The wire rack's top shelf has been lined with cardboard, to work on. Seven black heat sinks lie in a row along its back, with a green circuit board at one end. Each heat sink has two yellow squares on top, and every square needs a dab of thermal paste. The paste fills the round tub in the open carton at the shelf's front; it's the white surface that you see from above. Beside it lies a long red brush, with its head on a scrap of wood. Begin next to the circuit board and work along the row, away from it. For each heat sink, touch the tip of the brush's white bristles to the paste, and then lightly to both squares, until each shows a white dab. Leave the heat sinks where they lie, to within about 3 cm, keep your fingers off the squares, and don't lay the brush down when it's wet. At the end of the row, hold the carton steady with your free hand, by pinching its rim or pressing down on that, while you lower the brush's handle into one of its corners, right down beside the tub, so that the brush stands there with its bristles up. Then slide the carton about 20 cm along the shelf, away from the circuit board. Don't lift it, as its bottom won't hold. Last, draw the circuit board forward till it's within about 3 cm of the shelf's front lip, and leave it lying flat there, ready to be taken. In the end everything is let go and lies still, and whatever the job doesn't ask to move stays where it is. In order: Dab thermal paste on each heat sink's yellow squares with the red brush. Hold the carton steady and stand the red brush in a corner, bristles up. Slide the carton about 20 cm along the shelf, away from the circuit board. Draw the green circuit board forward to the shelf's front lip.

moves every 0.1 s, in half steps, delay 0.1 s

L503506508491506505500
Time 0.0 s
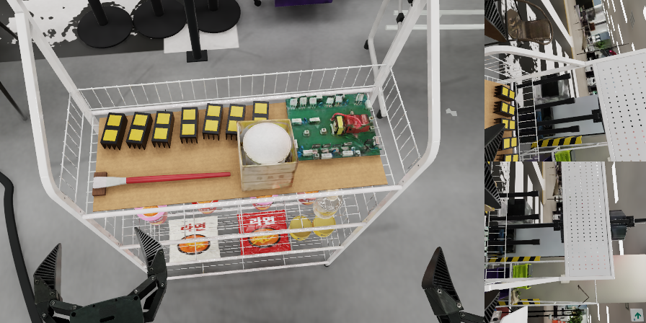C565 R566626283477494597597505523095e578615136 L443633286470515594594519527094e440631145

L506514517485512511500
L511512533476522518489
L516522542466530523489e431528606
L515514552465532527483e421524643
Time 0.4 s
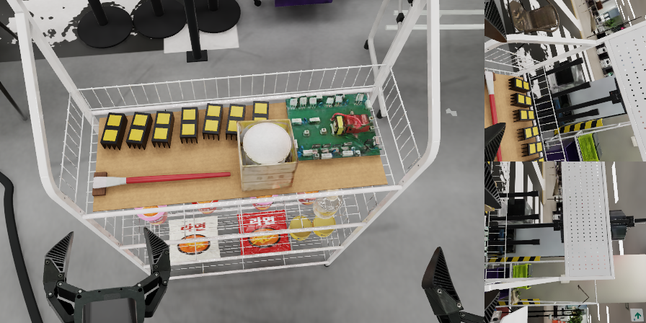C565 R566626283477494597597505523095e578615136 L446640290481530593594531510091e434633155

L514516556463534530488
L518516558463536530485
L516518558461536530489
L514522558461536530485
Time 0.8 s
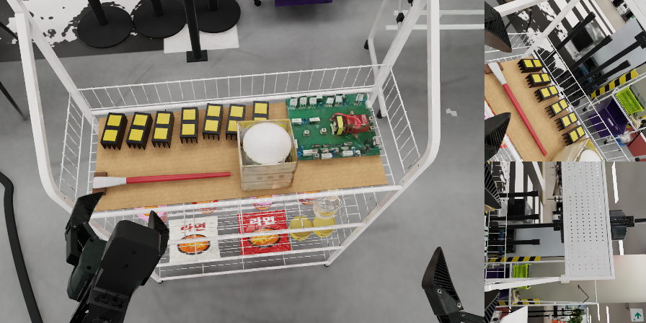C565 R566626283477494597597505523095e578615136 L451647299497555583584547472072e418632187

L500522560458530534489
L506532561448538539485e431308700
L489530569443540544489e466292696
L481532570443540546485e505290673
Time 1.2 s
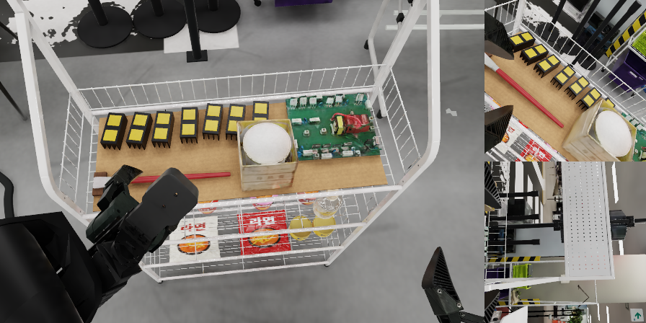C565 R566626283477494597597505523095e578615136 L458654308505574567565548441056e405610217

L481534568445540547489e541296653
L477540568447542549486e577314634
L473546568447542549490e609344618
L456566558451538547489e617400590
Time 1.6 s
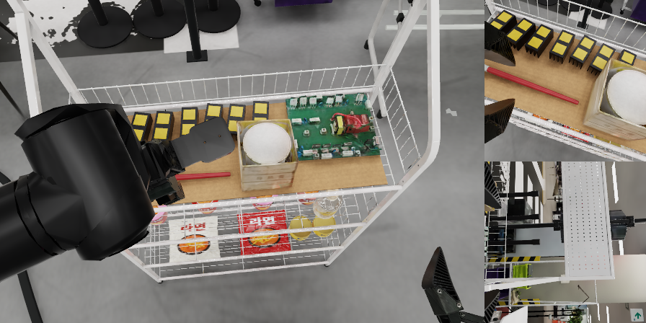C565 R566626283477494597597505523095e578615136 L463662318502593537535534413040e412582243

L447582547458534542493e618460566
L453574525473520527495
L469560511484512516500
L485534505493506507500
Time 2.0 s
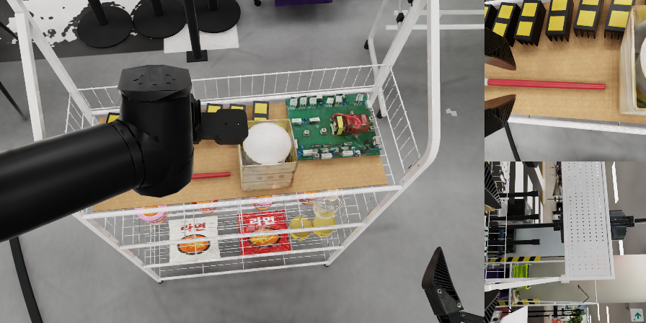C565 R566626283477494597597505523095e578615136 L456678326484598512507513401031e432573256

L494512499
hold
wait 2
L494518501
L490534503
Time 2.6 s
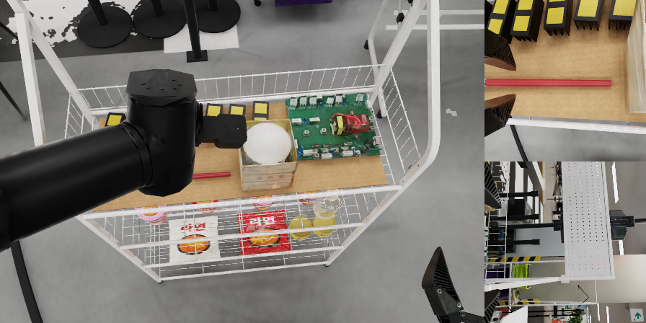C565 R566626283477494597597505523095e578615136 L455680326483598512507513401031e434576256

L488548501
L492550501
L492546501
L492540501
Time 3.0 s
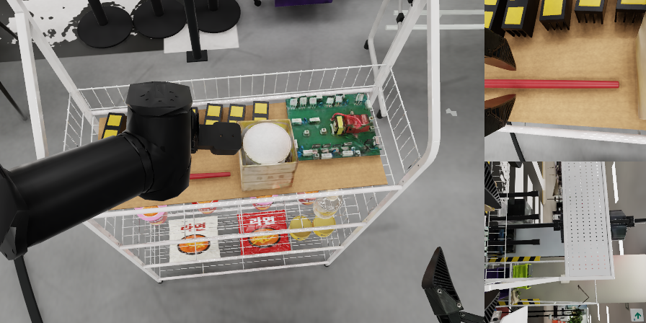C565 R566626283477494597597505523095e578615136 L453689327483598511507513401031e436581256

L494530501
L496522500
L498512500500498500469
L500506498500498500469e500514498
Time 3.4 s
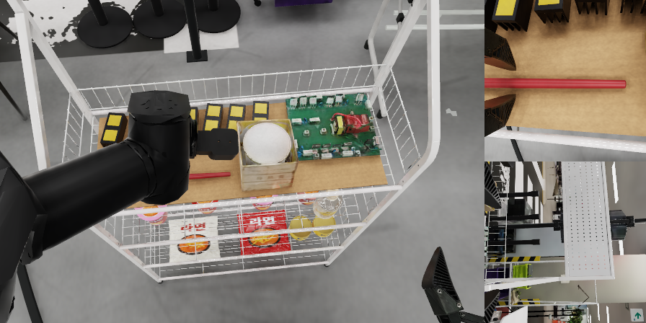C565 R566626283477494597597505523095e578615136 L452694327483598511507512401021e437585256

L502502498500500500479
L503504494498500500490
L502502496498500500490
L502502498498500500490
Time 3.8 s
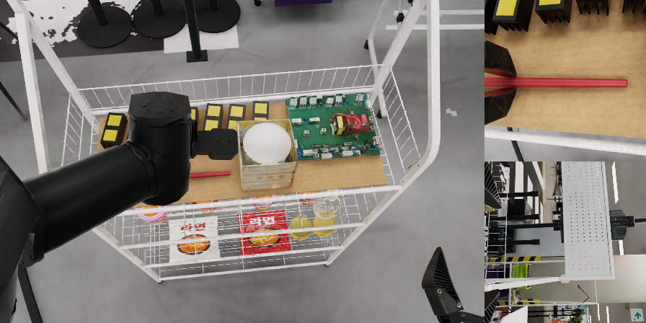C565 R566626283477494597597505523095e578615136 L452693327482598511507513401011e437586255

L502502498
hold
hold
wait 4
L502472498502498496490
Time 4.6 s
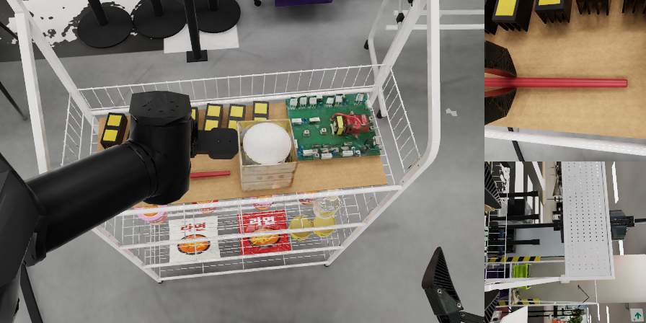C565 R566626283477494597597505523095e578615136 L452693327482598511507512401011e436585255

L502440496505496492490
L500406504518486482490
L504394502527478471490
L522386500532474461490
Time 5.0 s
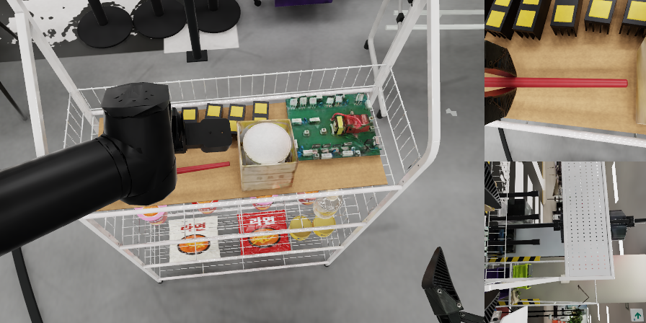C565 R566626283477494597597505523095e578615136 L452679325493598519519520404011e423579251

L542378506536472457490
L567384517537470455490
L586396523534472457490e468554463
L592402523533472457490e489570473
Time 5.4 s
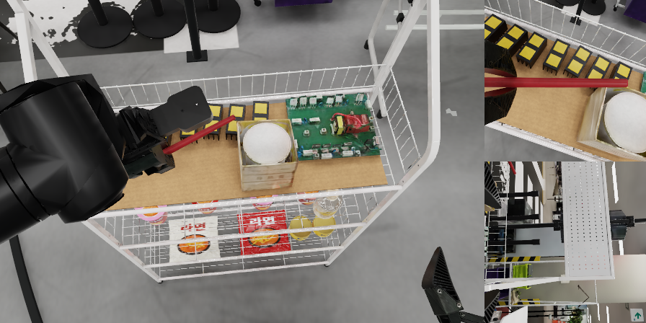C565 R566626283477494597597505523095e578615136 L464657328515588545548534419011e409582241

L592404523533472457490
L586404527534472459490
L590406523534472457490
L586416521533470455490
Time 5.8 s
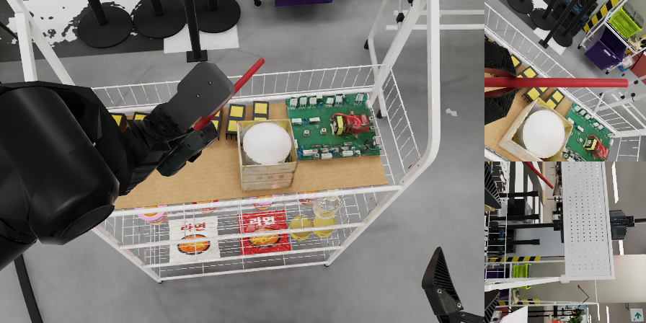C565 R566626283477494597597505523095e578615136 L481640332526570567570534438011e410595237

L583424516533470455490
L572454507533470455490
L564480499533472455490
L553506491530474461490
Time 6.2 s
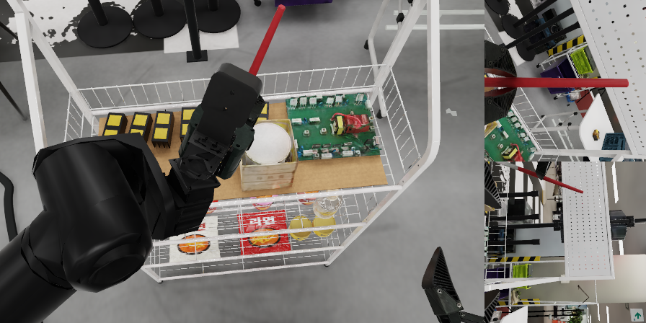C565 R566626283477494597597505523095e578615136 L498625337525535590593517467011e419615230

L548516487526476464490
L535520488517482474490
L523518494512488483490e541542470
L508506501507494493490
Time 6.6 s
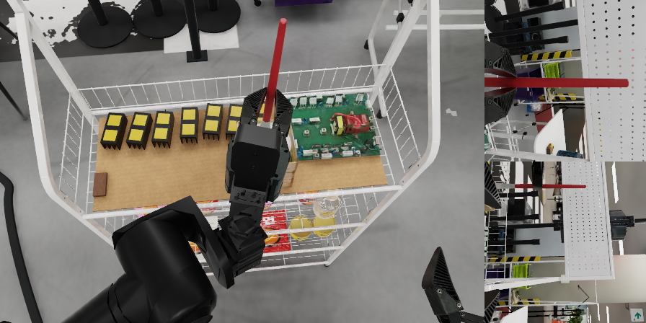C565 R566626283477494597597505523095e578615136 L506627335517515597598501482011e427627222

L502508498
L496498504
L496496504
L496496504
L496498504
L498498502
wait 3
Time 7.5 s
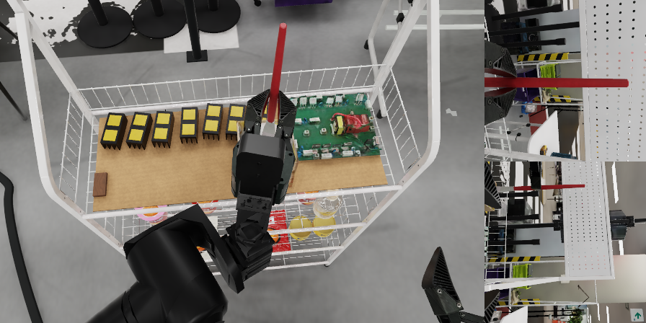C565 R566626283477494597597505523095e578615136 L507628335517515597598500482011e429629220

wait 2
L498504500
L498510500
L500514500
L502518498
L504518496
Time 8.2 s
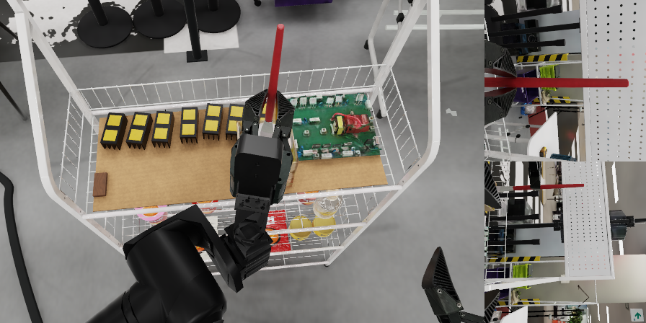C565 R566626283477494597597505523095e578615136 L506629336517515597599501483011e429629220

L504518496
L504518496
L502516496
L502516496
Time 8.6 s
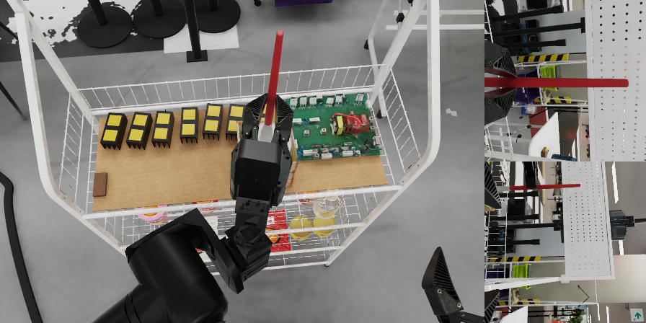C565 R566626283477494597597505523095e578615136 L506632335517515597599500483011e429630219

L502518496
L502518496
L500500500500500500490
hold
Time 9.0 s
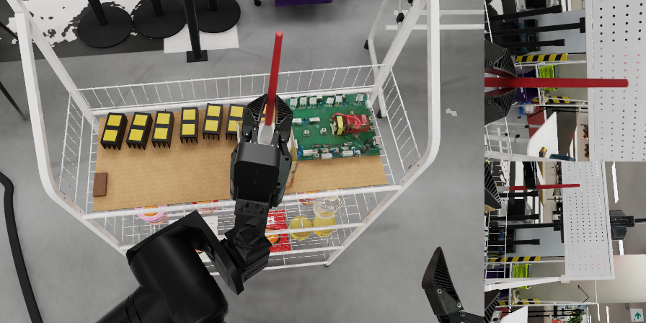C565 R566626283477494597597505523095e578615136 L506632335517514598599500483011e429630219

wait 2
L500484500
L500464500
L500460538500506500490
L500470576498512500490
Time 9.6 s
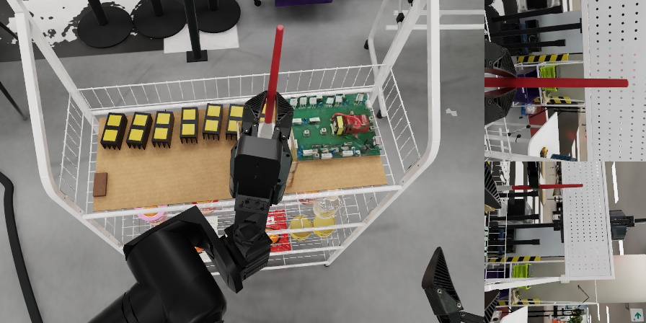C565 R566626283477494597597505523095e578615136 L507627338520515597598500480011e429628222

L488506597498512500490
L486536599500516500490
L485582569500510500490
L490602537e533520493
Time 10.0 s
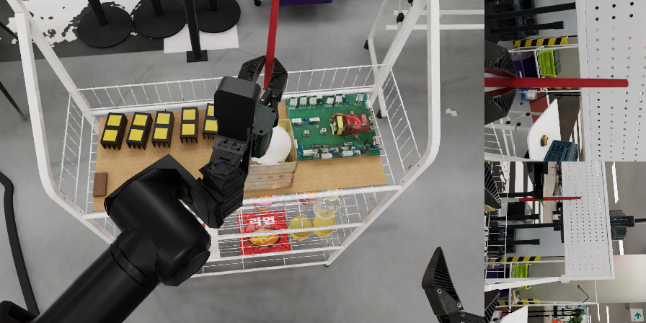C565 R566626283477494597597505523095e578615136 L504632357529514595596500471011e432625228

L503606510
L502586502
L502554500
L504540496
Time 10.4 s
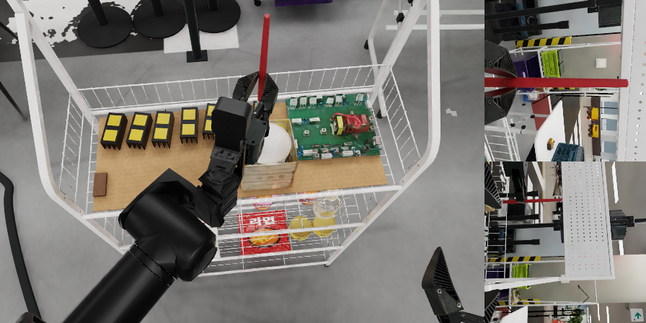C565 R566626283477494597597505523095e578615136 L504648358529515595596500471011e436628227

L504520496
L504512496
L506492501
L506476503
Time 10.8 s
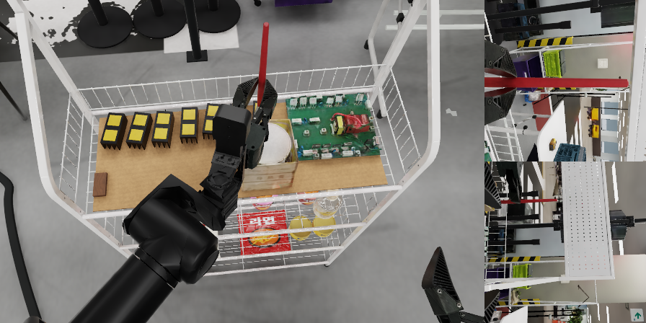C565 R566626283477494597597505523095e578615136 L504651358529516594596500471011e439628228

L506478537
L507486573
L503510551
L498526516e511490515
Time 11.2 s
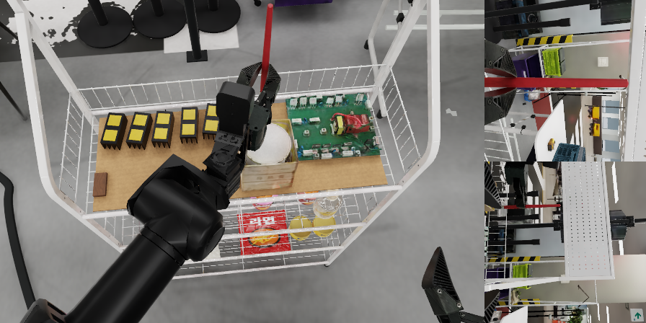C565 R566626283477494597597505523095e578615136 L506649367529515594596499470011e442625232

L498528500e499494506
L502512498
L500488498
L500466498
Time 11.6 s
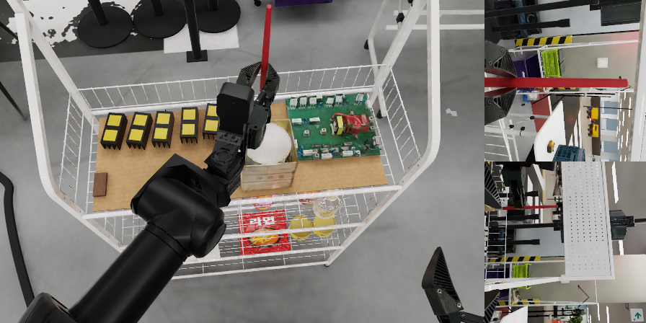C565 R566626283477494597597505523095e578615136 L505651367529516594596499471012e442624234

L502430480
L506402464502498500490
L510392439502494500490
L516394419502494498490
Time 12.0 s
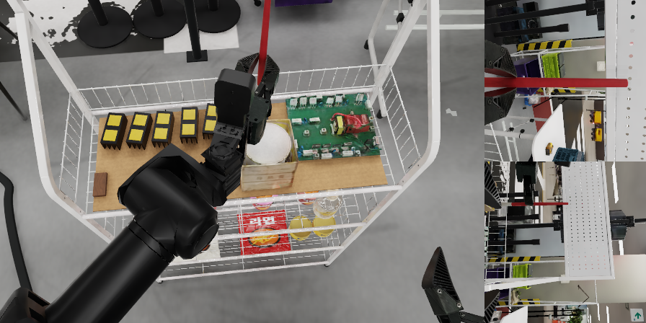C565 R566626283477494597597505523095e578615136 L504636360525517595597501475012e434623231

L517428393504492498490
L512460379502490498490
L516508397498494498490
L515528427500496498490
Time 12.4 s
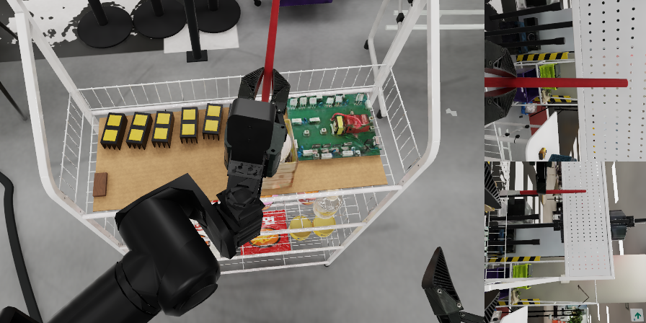C565 R566626283477494597597505523095e578615136 L506626340518516597598500482012e429626225

L508528463
L507512487
hold
hold
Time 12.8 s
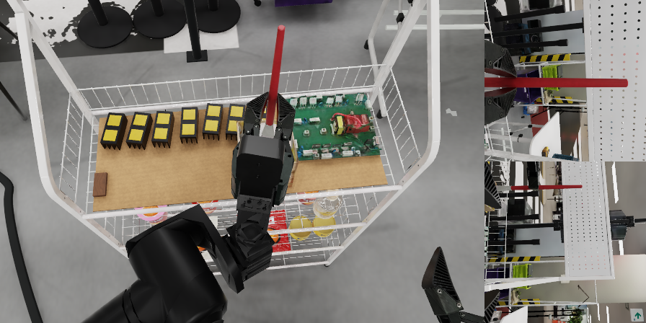C565 R566626283477494597597505523095e578615136 L506630335517516597599500483012e428628221

hold
L502508498
L502520498
L502522498
L500514498
L500490498
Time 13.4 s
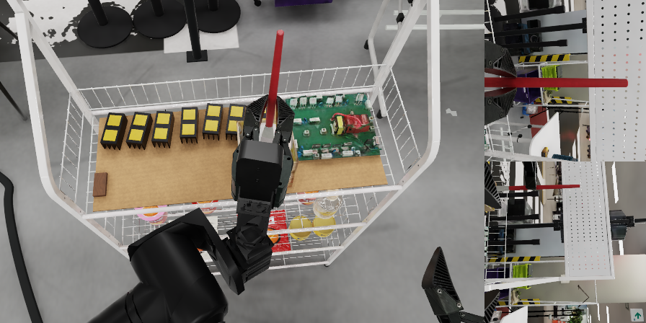C565 R566626283477494597597505523095e578615136 L506632335516515597599500483012e428628221

L502470498
L476460534
L451460569504502500490
L426496591
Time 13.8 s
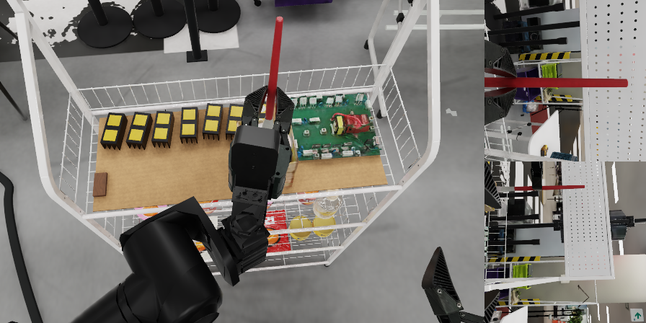C565 R566626283477494597597505523095e578615136 L502626341518516597598500482012e427626223

L422524595
L441574568
L464604541e528526485
L491614513e532532479
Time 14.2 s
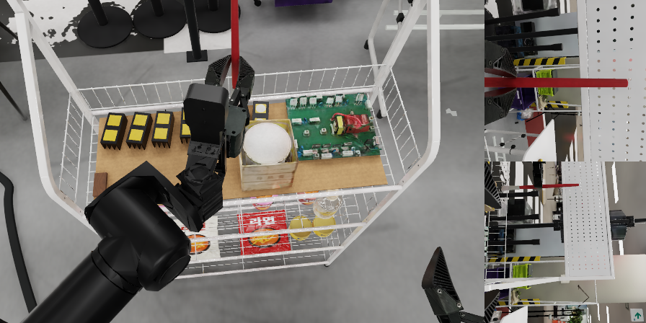C565 R566626283477494597597505523095e578615136 L491637356518514597598501482012e427625225

L494596503
L496558502
L502542496
L502520498
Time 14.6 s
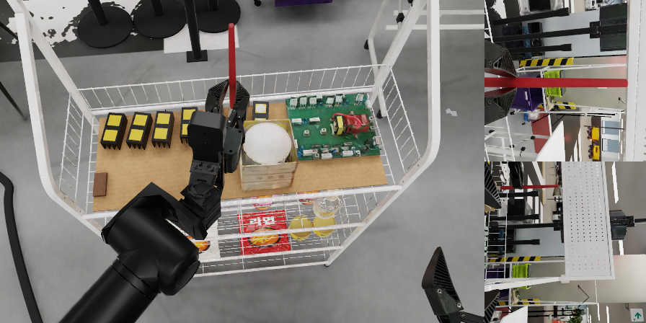C565 R566626283477494597597505523095e578615136 L490650356517515597598501483012e431629222

L504512498
L504492502
L504476504
L506478539
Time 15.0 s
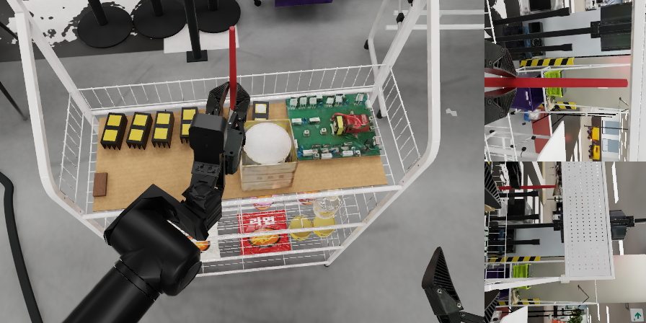C565 R566626283477494597597505523095e578615136 L491650356517516597598501482012e433628224

L507486573
L505510551
L498524516
L498526502
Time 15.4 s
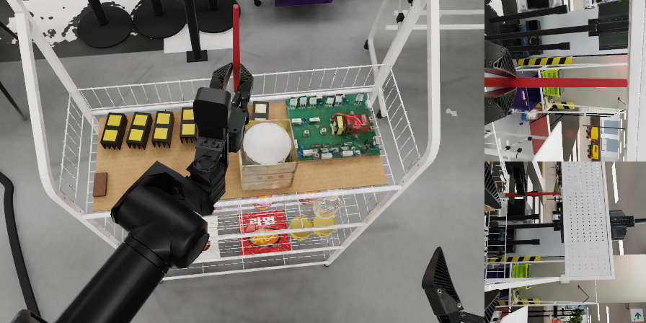C565 R566626283477494597597505523095e578615136 L492650365517515597598500482012e437627229

L502516498
L502488498
L502466498
L512428483
